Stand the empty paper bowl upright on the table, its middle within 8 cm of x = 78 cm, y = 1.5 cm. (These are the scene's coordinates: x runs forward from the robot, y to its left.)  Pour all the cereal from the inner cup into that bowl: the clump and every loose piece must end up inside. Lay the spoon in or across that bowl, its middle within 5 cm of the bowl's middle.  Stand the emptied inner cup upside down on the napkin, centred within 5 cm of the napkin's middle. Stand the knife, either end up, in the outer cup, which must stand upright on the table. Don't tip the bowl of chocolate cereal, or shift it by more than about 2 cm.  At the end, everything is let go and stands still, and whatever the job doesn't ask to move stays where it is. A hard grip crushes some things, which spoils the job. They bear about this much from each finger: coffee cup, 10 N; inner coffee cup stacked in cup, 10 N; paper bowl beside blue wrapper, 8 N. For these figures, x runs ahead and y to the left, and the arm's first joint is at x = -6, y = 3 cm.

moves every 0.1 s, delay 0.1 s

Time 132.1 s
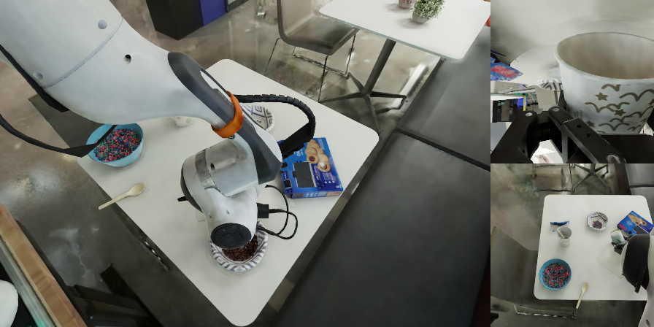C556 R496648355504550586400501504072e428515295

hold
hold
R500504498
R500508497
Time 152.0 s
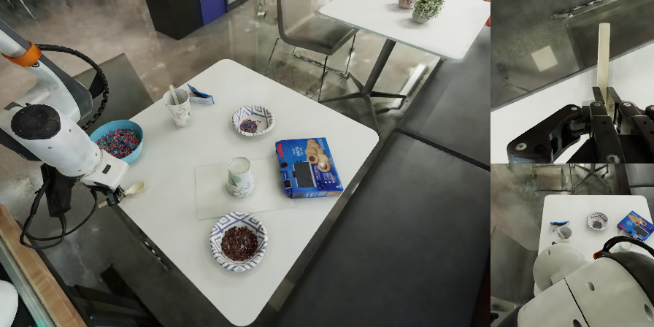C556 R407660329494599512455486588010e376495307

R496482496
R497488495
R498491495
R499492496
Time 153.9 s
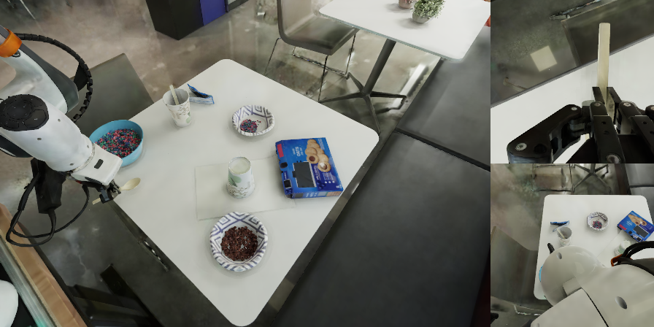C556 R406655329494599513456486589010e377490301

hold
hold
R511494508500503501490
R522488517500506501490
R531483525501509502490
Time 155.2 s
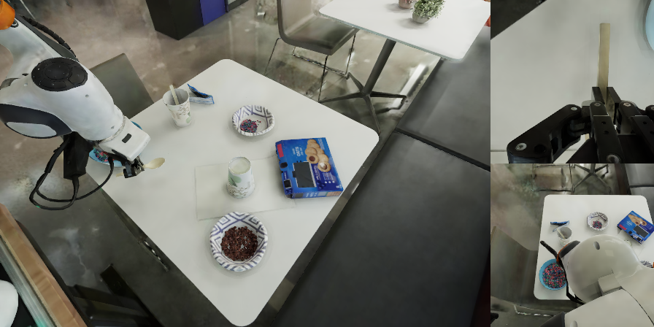C556 R426644343495598517475483595010e382486295

R524490525501508504490
R526492526501509504490
R528495528500510504490
R533496531500511504490
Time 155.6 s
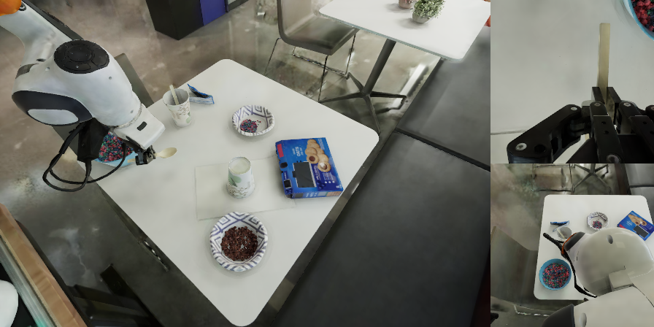C556 R434639350493598520485479597010e384486295

R529501526499508503490
R531506527499508503490
R534510528498509504490e511523528
R539511532499511504490e514526531
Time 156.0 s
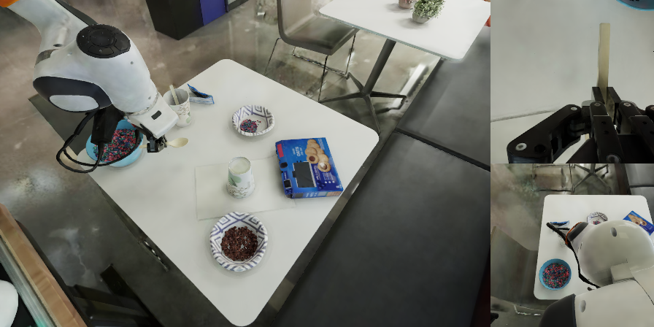C556 R442636358493597523496477597010e385488297

R534512527499509504490
R534514528499509504490
R533515530499510505490
R536515535499511505490
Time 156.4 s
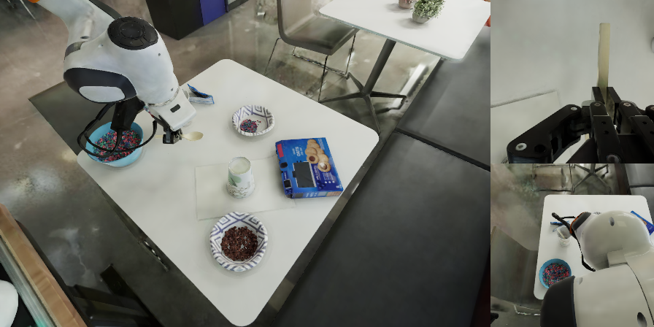C556 R452636365493597525508476597010e389492301

R530515530499508505490
R532516531499508505490
R534516532499509505490
R537516535499511505490
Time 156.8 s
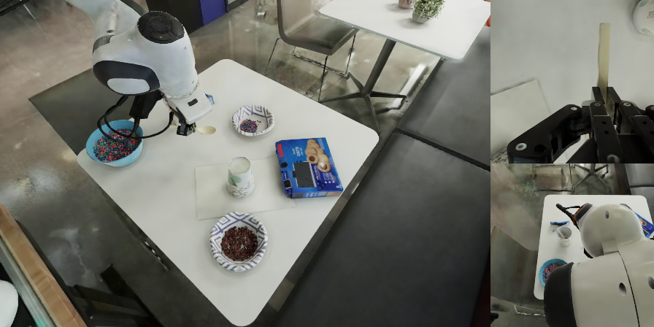C556 R461636372493596527519475595010e392497306

R530516530499508504490
R531516530499508505490
R533517532499509505490
R537516535500510506490
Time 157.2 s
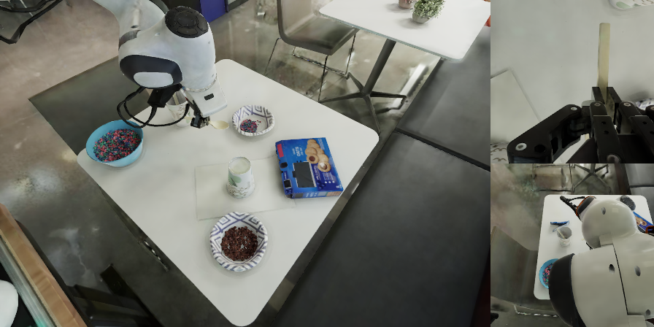C556 R470636380492595529531475592010e397504310

R530516530499508505490
R531518531499508505490
R531520533499508505490
R534521537500509506490
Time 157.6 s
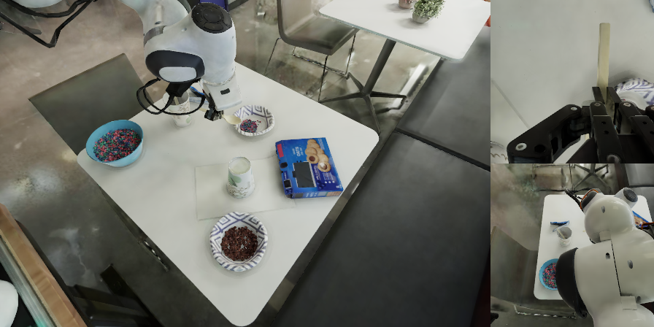C556 R480636387492595531542475587010e402511314

R527521531499506505490e523545515
R527528531499506505490
R526534533499506505490
R526538535499506505490
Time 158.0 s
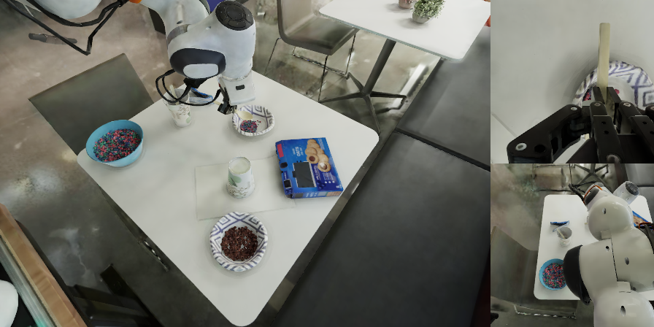C556 R490638394493594533552475582010e408520316

R520537530499503505490
R515539527499501504490
R510539524499500504490
R507537522499499504490
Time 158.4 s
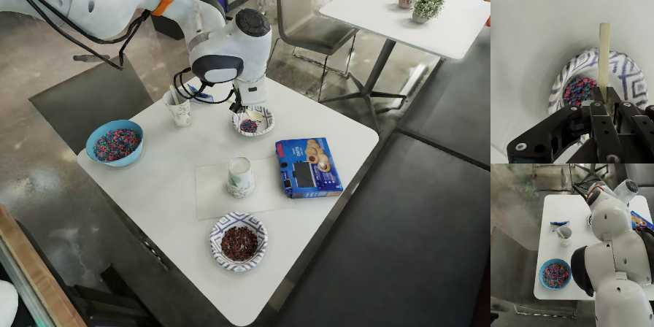C556 R498644399493594534557476578010e413531317

R503534520499499503490
R501532518499498503490
R497529516499498503490
R495527515499497503490
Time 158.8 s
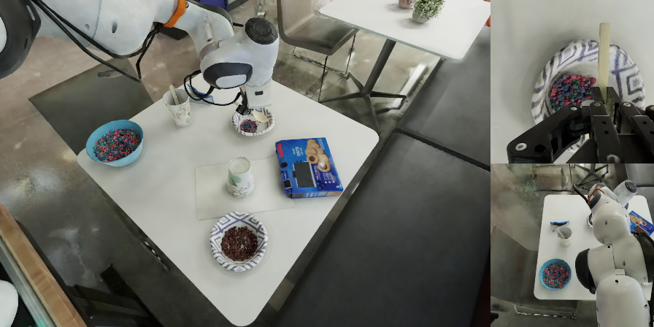C556 R503648403493594535560476577010e417539318

R494526513498497503490
R493526512498497504490
R492526512498497504490
R491525510499497503490
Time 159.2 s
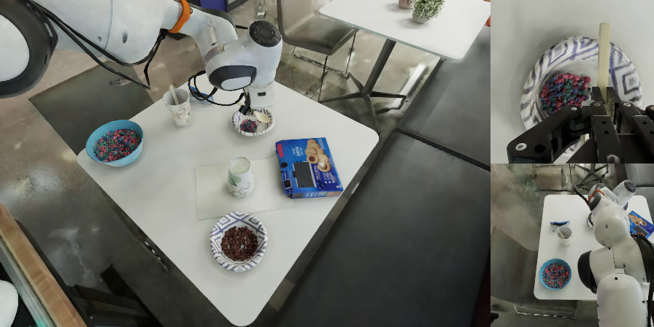C556 R505650404493593535561476576010e419544317

R489523509499496503490
R487522508498496503490
R485520508498496503490
R485519507498496503490
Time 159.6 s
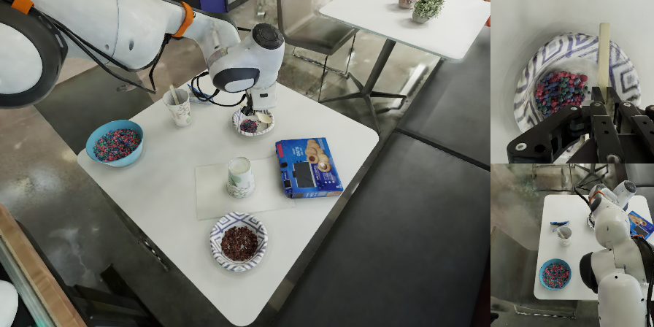C556 R506651405494593535561476575010e420547317

R484519506498496503490
R484519505498496503490
R484519504498496503490
R484519504498496503490
R484519504498496503490
R484519504498496503490
R484519504498496503490
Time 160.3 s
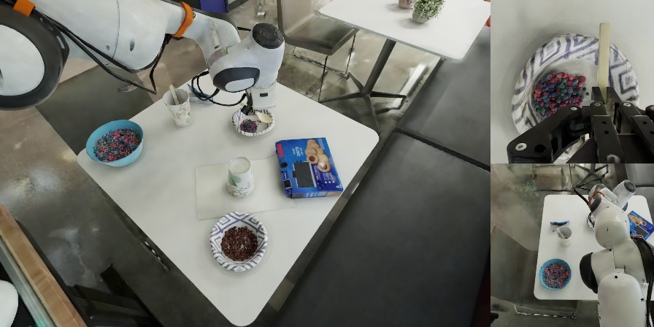C556 R505652405493593535561476576010e420548317

R487517505499496502490
R491512504499497501490
R495506504
R498501503
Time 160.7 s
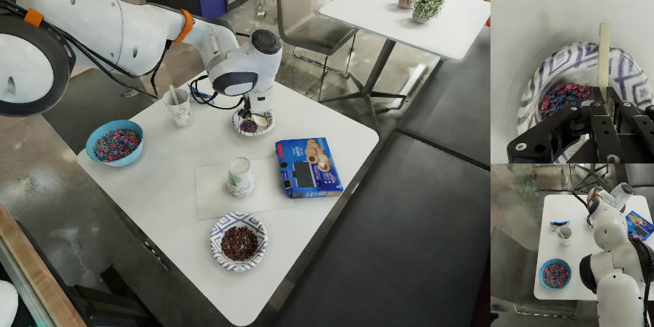C556 R502656406490594534560478577010e420550317

R498498502
R499498501
hold
hold
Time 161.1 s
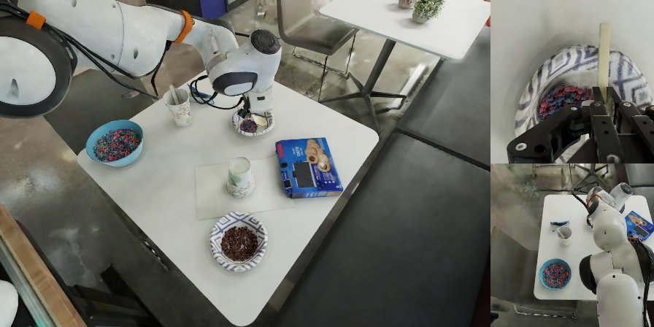C556 R502656407490594534559478578010e420551317

hold
R499502499
R499505499
R500504499500499500517
R500504500500499500517
R501502500500499500517
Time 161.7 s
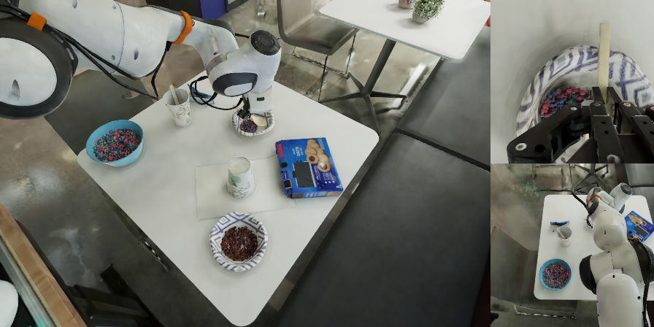C556 R502657407490594533559479578019e420552317

R501500500500500500509
hold
hold
hold
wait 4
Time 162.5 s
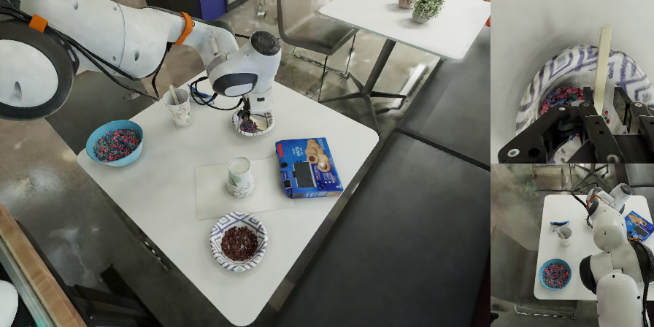C556 R502657406490594533559479578028e420552317

R501477494500500500540
R501454488500500500540
R499434476500500500540
R493421465500499501540
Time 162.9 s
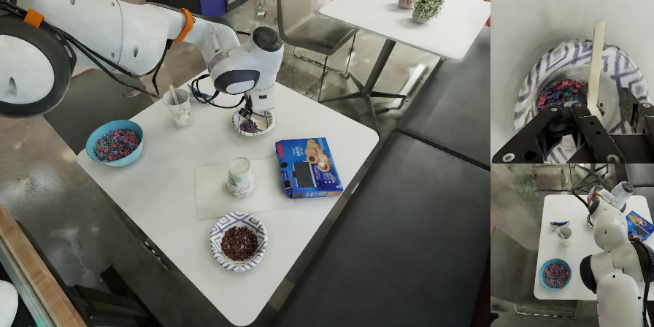C556 R505650405492594533559478577048e420547317

R487438468500499502540
R480442461500498503531
R477445455499497502522
R477461461499497501513
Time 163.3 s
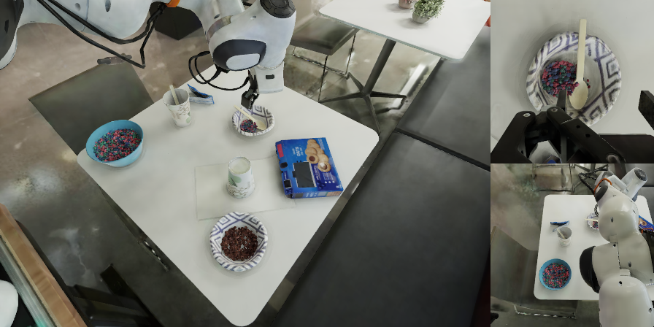C556 R507631398492594534560477576084e417531315

R477474472499497501500
R477488482500497502500
R480498488499497501500
R484502490499497500500
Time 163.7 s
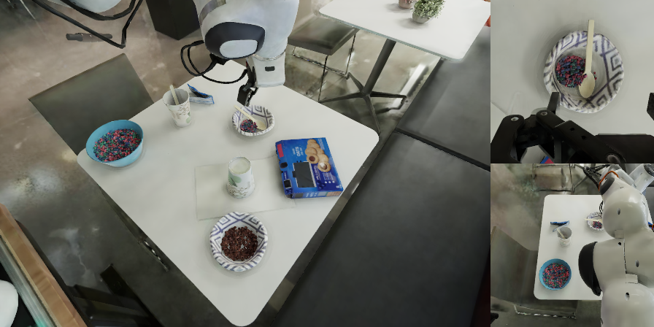C556 R505624393491594534561478576088e414522313

R487501492500497500500
R489498493500497499500
R490497494500497499500
R490496495500497499500
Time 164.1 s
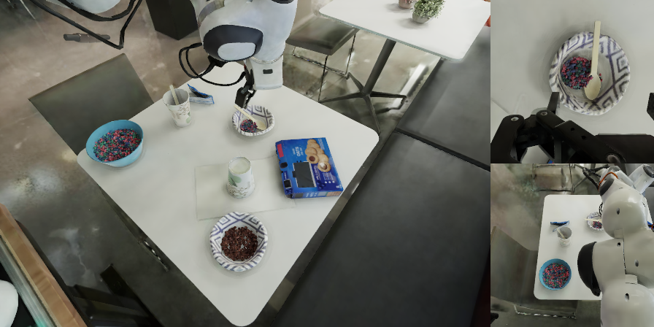C556 R504626392490594533561479577088e414522313

R490496495500497499500
R490496495500497499500
R490496494500497499500
R491496494500497499500
R491496494
R493498494
R493500494
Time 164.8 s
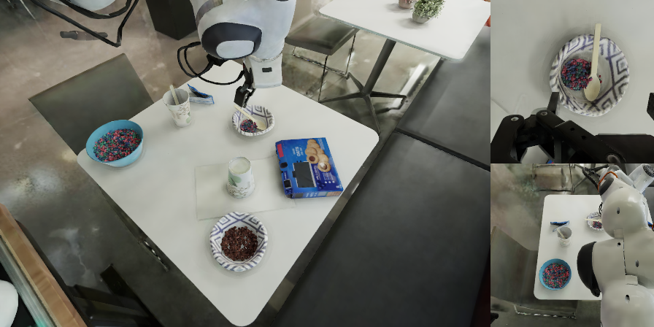C556 R503625392490594534560479577088e413521313

R494500494
R494500494
R494500494
R494500494
R494500494
R494500494
R494500495
R495500496
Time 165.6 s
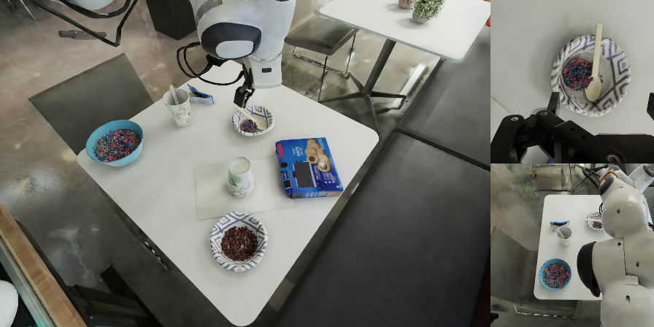C556 R502625391489594533559479578088e413520313

R496499497
R498499498
hold
hold
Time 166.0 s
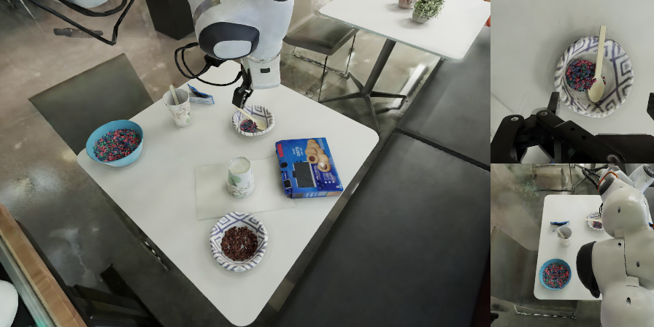C556 R502624391489594533559479578088e413519313

hold
hold
hold
hold
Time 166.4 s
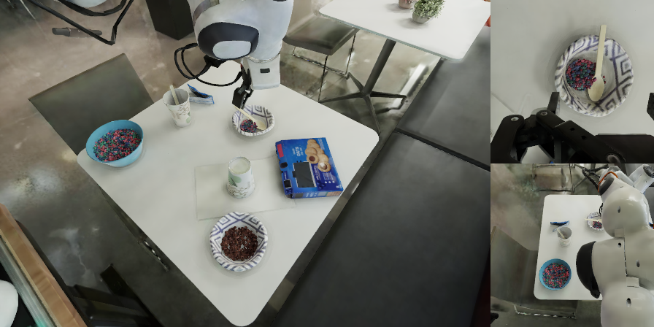C556 R502625391490594533559479578088e412519313

hold
hold
hold
hold
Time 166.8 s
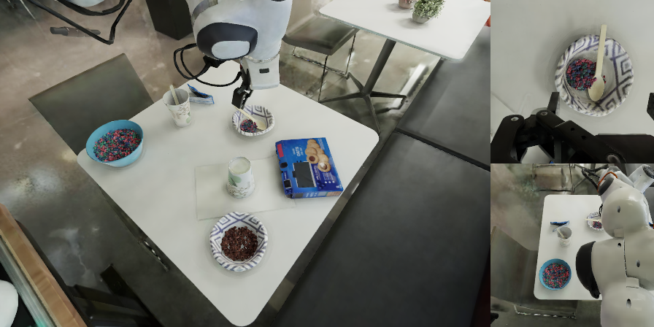C556 R501624390490594533559479578088e412519313

hold
hold
hold
hold
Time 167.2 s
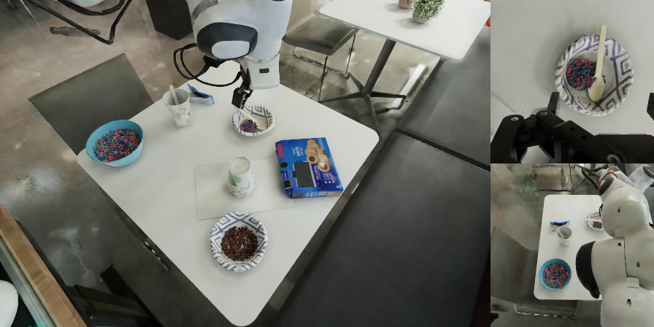C556 R501624390490594533559479578088e412519313

hold
hold
hold
hold
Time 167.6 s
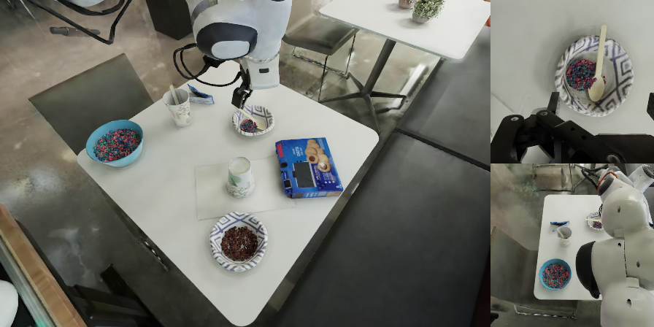C556 R501624391490594533559479578088e412519313

hold
hold
hold
hold
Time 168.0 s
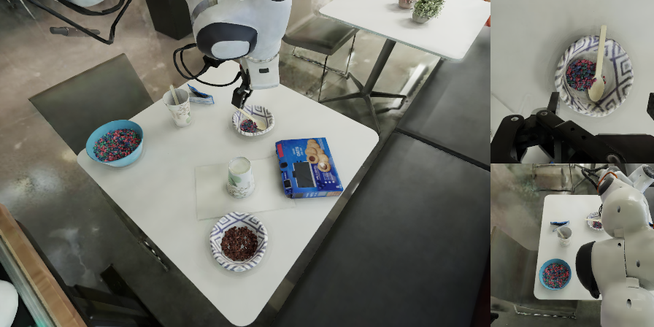C556 R501624391490594533559479578088e412519313

done
